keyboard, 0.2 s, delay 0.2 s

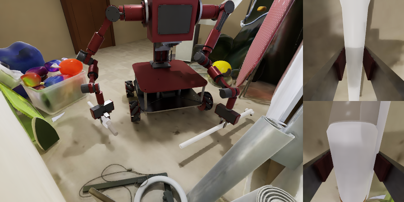R -348 750 836, 0 100 1, -69 1 -72, 56. L 531 768 807, 0 100 0, 51 0 -86, 26. Base. Camera 873, 0 56 83, 100 0 0

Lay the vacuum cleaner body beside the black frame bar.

R> x40 L> x26 B 7 -1 1.1
